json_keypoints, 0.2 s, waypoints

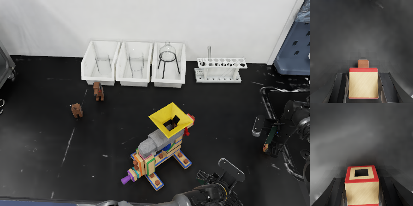R 437 -384 26, 2 -1 -100, 92 -39 2, 31. L 271 -187 33, 44 -41 -80, -68 -73 0, 31. Camera -1 24 766, 65 3 -76, 5 -100 0
{"right": {"points": [435.0, -383.0, 145.5, 413.6, -374.1, 25.0, 460.3, -394.0, 26.0]}, "left": {"points": [217.8, -137.8, 128.0, 253.7, -206.0, 32.6, 288.1, -168.9, 32.5]}}

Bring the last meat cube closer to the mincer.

{"right": {"points": [435.2, -382.2, 150.9, 429.1, -379.5, 30.7, 447.5, -387.3, 31.2]}, "left": {"points": [217.7, -137.0, 133.8, 263.9, -193.2, 37.8, 277.5, -178.6, 37.9]}}
